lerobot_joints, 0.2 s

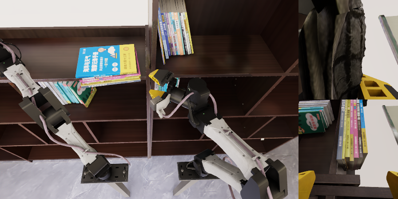R joints 25 53 38 12 -33 -91, 258 -2 29, 53 85 -2, 2 1 100, 94. L joints 44 124 123 13 -2 -87, 459 678 156, 67 71 22, -11 -20 97, 13. Camera -166 19 549, 56 -1 -83, -3 -100 0
{"right_j1.pos": 24.7, "right_j2.pos": 52.5, "right_j3.pos": 38.3, "right_j4.pos": 12.2, "right_j5.pos": -32.5, "right_j6.pos": -90.7, "right_grip.pos": 100, "left_j1.pos": 44.4, "left_j2.pos": 123.9, "left_j3.pos": 123.3, "left_j4.pos": 13.0, "left_j5.pos": -1.5, "left_j6.pos": -86.9, "left_grip.pos": 14}

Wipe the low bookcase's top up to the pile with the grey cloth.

{"right_j1.pos": 24.7, "right_j2.pos": 52.5, "right_j3.pos": 38.3, "right_j4.pos": 12.2, "right_j5.pos": -32.5, "right_j6.pos": -90.7, "right_grip.pos": 100, "left_j1.pos": 43.9, "left_j2.pos": 124.5, "left_j3.pos": 123.9, "left_j4.pos": 12.7, "left_j5.pos": -2.1, "left_j6.pos": -86.9, "left_grip.pos": 8}
